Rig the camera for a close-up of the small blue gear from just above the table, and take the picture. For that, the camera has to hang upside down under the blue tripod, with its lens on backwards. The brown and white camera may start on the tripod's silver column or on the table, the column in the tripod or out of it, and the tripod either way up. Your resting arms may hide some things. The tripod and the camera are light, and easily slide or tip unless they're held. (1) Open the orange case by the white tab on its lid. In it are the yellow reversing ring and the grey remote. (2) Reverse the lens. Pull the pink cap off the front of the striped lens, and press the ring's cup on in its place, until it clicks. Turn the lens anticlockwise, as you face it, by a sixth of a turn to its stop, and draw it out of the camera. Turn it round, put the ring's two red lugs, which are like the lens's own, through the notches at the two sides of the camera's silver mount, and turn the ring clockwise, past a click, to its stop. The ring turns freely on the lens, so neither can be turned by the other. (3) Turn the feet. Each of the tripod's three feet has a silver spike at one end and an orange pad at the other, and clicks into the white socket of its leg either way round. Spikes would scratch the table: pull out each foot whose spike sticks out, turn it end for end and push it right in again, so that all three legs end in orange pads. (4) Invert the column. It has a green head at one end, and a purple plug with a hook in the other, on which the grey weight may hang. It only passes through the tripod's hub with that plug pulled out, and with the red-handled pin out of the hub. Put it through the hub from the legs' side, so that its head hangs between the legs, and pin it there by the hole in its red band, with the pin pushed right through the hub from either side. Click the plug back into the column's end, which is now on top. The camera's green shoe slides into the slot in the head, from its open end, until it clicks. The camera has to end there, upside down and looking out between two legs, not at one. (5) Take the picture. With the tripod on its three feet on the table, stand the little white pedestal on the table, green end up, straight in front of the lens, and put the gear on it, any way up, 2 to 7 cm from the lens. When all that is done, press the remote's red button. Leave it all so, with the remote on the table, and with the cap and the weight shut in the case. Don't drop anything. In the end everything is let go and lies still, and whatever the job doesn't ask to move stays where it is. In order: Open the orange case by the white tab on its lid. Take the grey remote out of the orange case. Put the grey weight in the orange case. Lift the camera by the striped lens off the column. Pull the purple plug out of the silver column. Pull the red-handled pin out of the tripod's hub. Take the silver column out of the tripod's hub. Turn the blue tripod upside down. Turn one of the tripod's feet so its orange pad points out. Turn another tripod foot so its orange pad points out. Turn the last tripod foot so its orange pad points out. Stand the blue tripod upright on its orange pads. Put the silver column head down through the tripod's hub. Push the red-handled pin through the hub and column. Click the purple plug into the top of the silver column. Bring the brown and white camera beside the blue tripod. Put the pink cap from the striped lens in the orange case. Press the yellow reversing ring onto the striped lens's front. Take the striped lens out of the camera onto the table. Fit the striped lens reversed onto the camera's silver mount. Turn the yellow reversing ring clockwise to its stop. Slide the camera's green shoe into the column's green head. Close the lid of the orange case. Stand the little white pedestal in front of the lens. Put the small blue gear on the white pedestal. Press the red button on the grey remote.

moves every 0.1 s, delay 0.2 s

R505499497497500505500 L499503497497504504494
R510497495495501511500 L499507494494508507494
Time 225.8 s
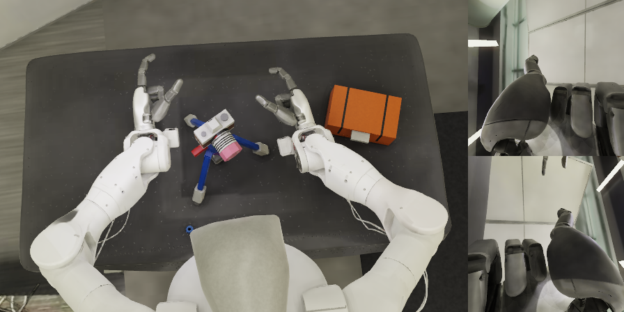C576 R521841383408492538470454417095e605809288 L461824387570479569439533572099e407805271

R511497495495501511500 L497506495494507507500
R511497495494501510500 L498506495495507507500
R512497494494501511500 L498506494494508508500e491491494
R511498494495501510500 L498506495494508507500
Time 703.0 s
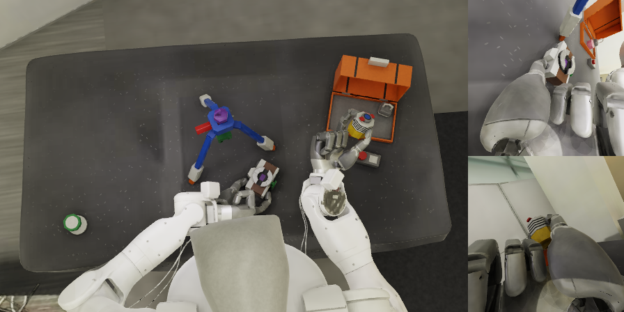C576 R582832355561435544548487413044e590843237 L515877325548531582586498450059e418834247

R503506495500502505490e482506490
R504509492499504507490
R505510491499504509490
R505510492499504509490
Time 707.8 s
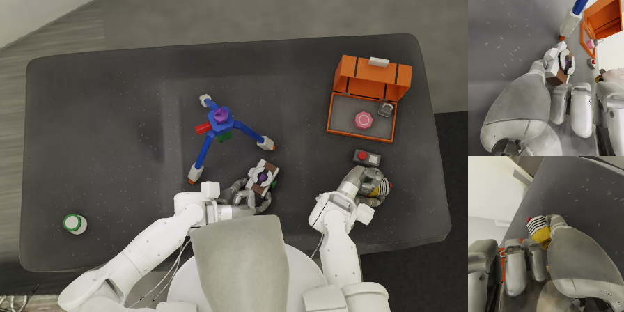C576 R603872323593536502499507400044e575844218 L515877325548531582586498450059e418834247

R500503500
R500504500
R500504500
R499503500
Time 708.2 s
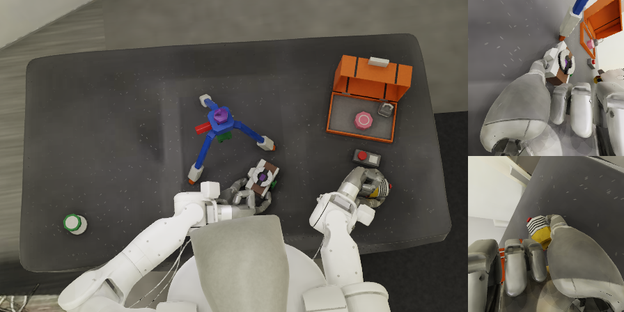C576 R603873323593537502499507400044e576844218 L515877325548531582586498450059e418834247

R499503500
R499504501
R499504501
R499503501
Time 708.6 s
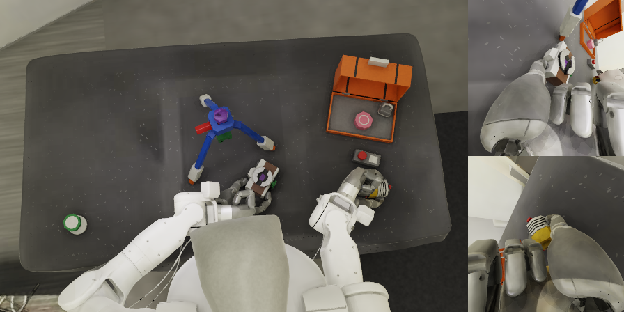C576 R603875323593537502499507400044e576844218 L515877325548531582586498450059e418834247

R499503500
R499504500
R500503500
hold
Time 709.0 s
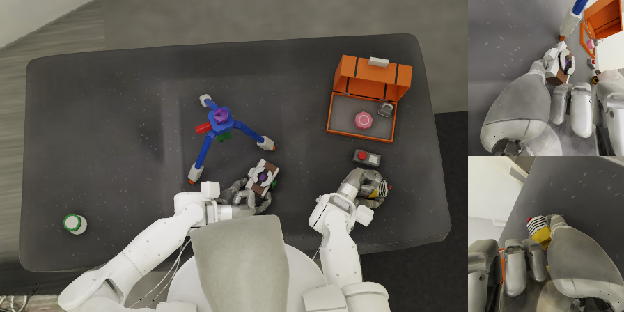C576 R603876323593537502499507400044e576844218 L515877325548531582586498450059e418834247

hold
hold
hold
R499500501500500500524
R499500500500500500524
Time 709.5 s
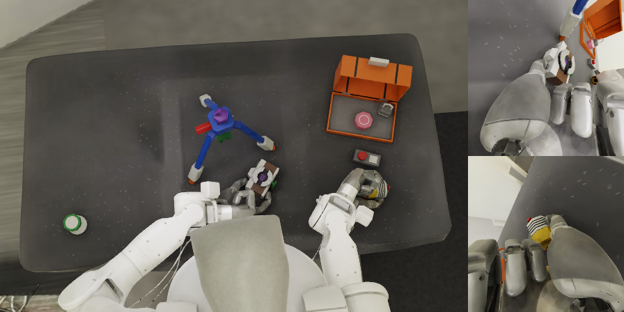C576 R603876323593537502500507400044e575844218 L515877325548531582586498450059e418834247

R500500500500500500515
hold
hold
hold
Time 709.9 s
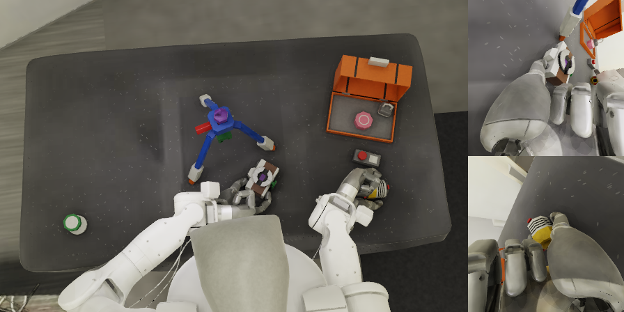C576 R603876323593537502500507400063e575844218 L515877325548531582586498450059e418834247

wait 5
R494498500
R488496500
R486495500
R490497500
R490497500
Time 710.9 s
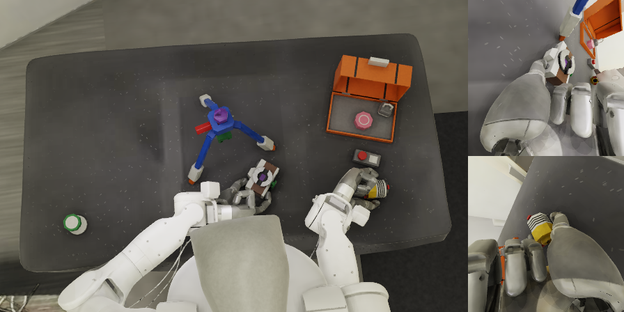C576 R599875323593537502500507400063e574844218 L515877325548531582586498450059e418834247

R488496500
R487495500
R490496500
R499494499499499496500
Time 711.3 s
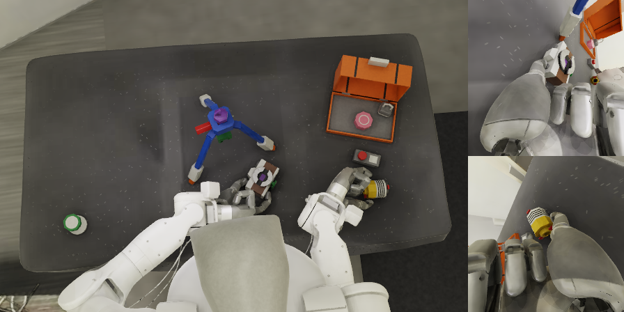C576 R594874323593537502500507400063e574844219 L515877325548531582586498450059e418834247

R506490499499499493500
R508489498499499492500
R508489498499498491500
R506491499499498493500e497499496
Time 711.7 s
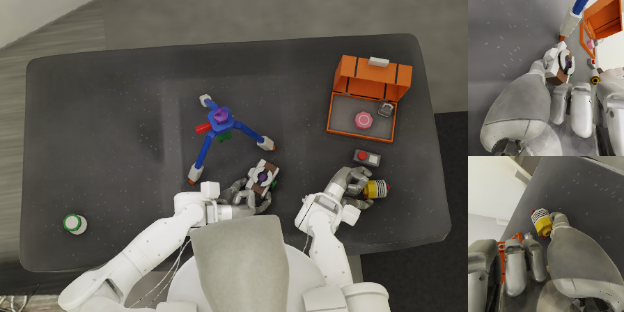C576 R596870322596529503501506400063e574844219 L515877325548531582586498450059e418834247

R506491499499499494500e493500496
R507490498499499493500
R508489498499498492500
R507489498499498492500
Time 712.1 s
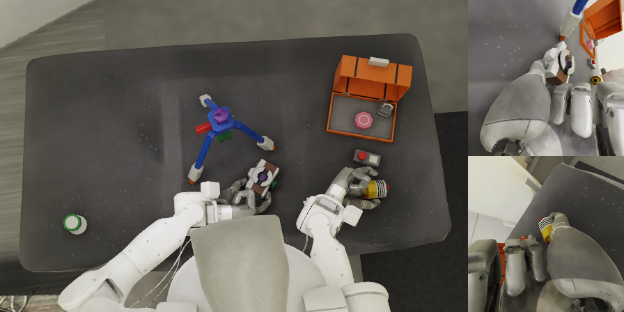C576 R599866322598519505504504400063e575844217 L515877325548531582586498450059e418834247

R506491499499499493500e495500496
R506491499499499493500e493500496
R507490498499499493500
R508489499499498492500
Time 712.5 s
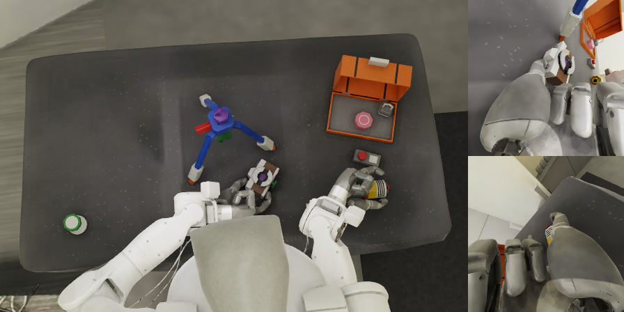C576 R602861321599508507506502400063e576843216 L515877325548531582586498450059e418834247

R508488499499498491500
R506491499499499493500e498499496
R506491499499499494500e495499495
R507490498499499493500
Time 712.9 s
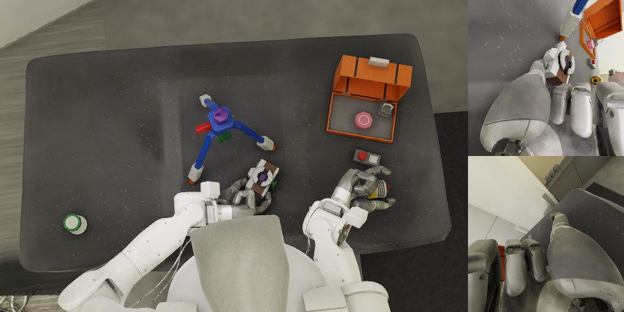C576 R605857321600496509509500400063e578842215 L515877325548531582586498450059e418834247

R508489498499498492500
R508489498499498492500
R506491499499499493500e495499495
R506491499499499493500e492499495
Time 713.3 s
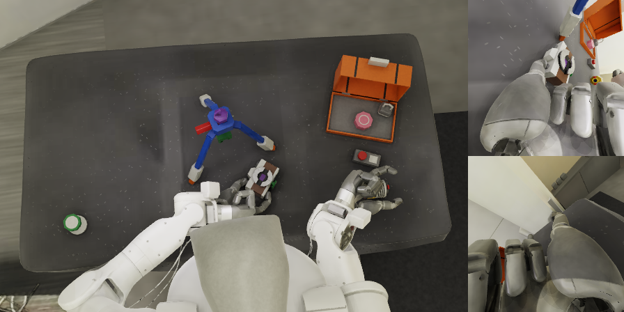C576 R608852320598485511511497401063e578841213 L515877325548531582586498450059e418834247

R507490498499498493500
R508488498499498492500
R508488499499498491500
R506491499499499493500e495499496
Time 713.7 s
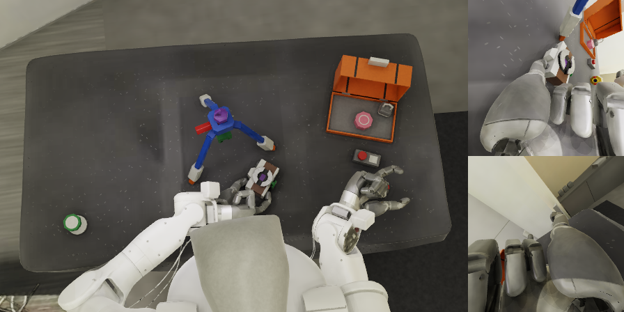C576 R611848320596475514513495401063e578841211 L515877325548531582586498450059e418834247

R506491499499499493500e492500495
R507490498499499493500
R508488499499498492500
R507488499499498491500
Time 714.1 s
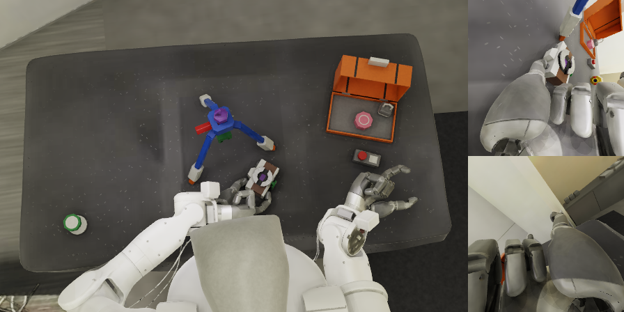C576 R614844319592465516514492401063e578840209 L515877325548531582586498450059e418834247

R506491499499499493500e498498496
R506491499499499494500e495499496
R507490498499498493500
R508489498499498491500
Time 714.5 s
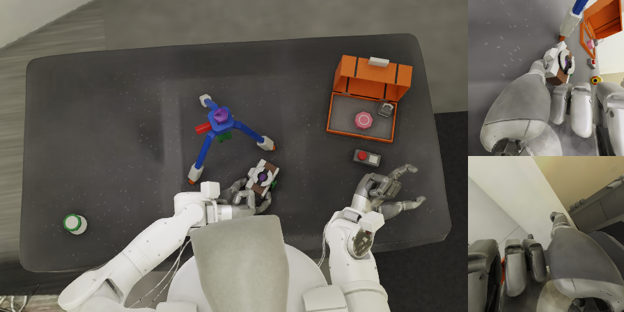C576 R617839319588455518515489402063e581838208 L515877325548531582586498450059e418834247

R508488499499498491500
R506491499499499494500e499498497
R506491499499499493505e497499497
R507490499499498492505
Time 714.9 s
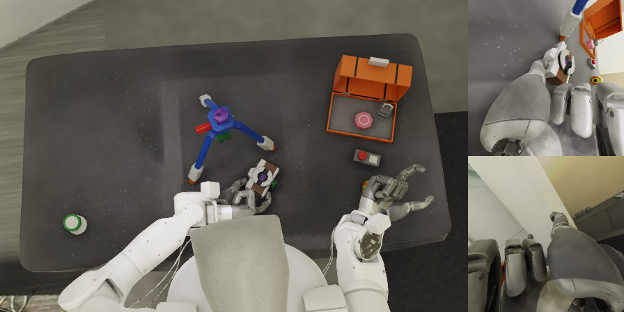C576 R620835318581446521516486402063e583837206 L515877325548531582586498450059e418834247

R507489499499498492500
R507488499499498492500
R506490499499499493500
R505490499499499491500e502498497
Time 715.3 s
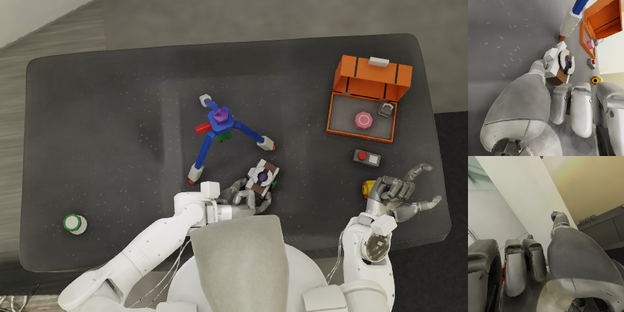C576 R623830318574437524516483403066e584835204 L515877325548531582586498450059e418834247

R505489499499498488500e505496497
R505489499498497488500
R501489501498497485500
R497491503498497482500
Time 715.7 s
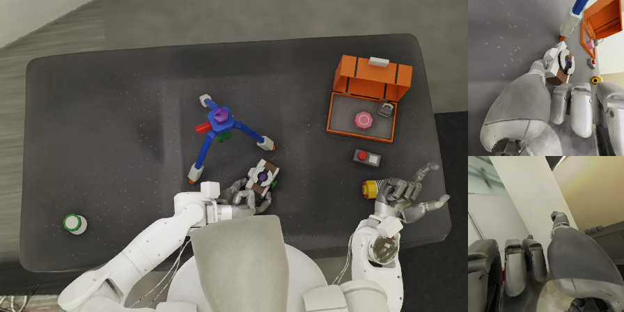C576 R625825318563427527516479404066e587834203 L515877325548531582586498450059e418834247

R495493503498497482500
R493494503497497482500
R492494503497497481500
R492494503498497481500
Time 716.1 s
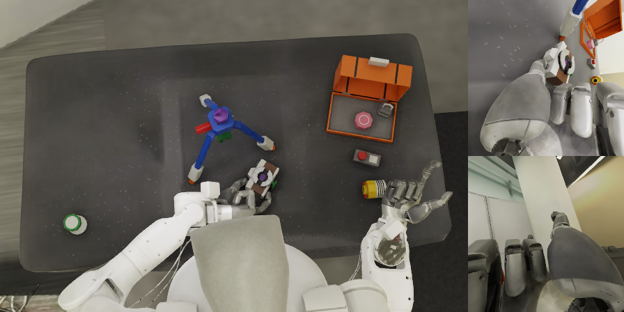C576 R623822319540414532513471405066e593831203 L515877325548531582586498450059e418834247

R492494504498496481500
R492494504497496482500
R492494503497497482500
R492494503497497481500
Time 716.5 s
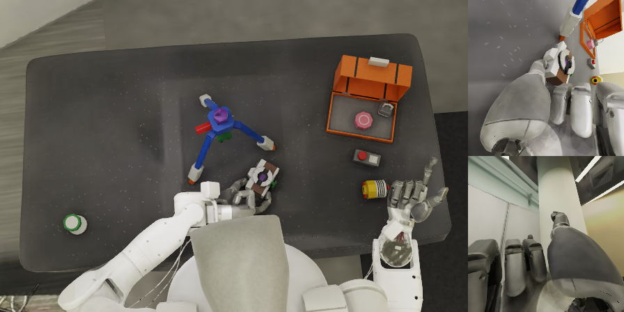C576 R620819320512408536509465407066e597829204 L515877325548531582586498450059e418834247

R492494503498497481500
R492494504498497482500
R493494504497497481500
R493495503497497481500
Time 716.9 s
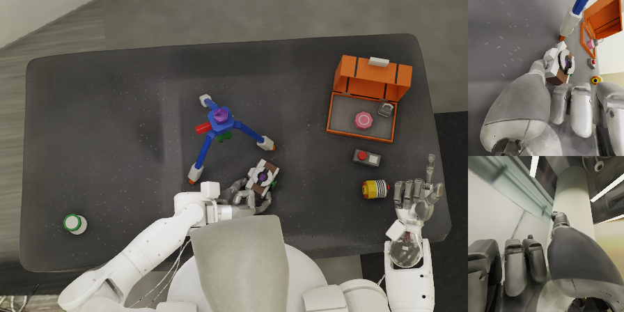C576 R616817322485409539502460408066e602826205 L515877325548531582586498450059e418834247

R492495503497497482500
R492495503497497482500
R492497503498496481500
R493500502497496481500
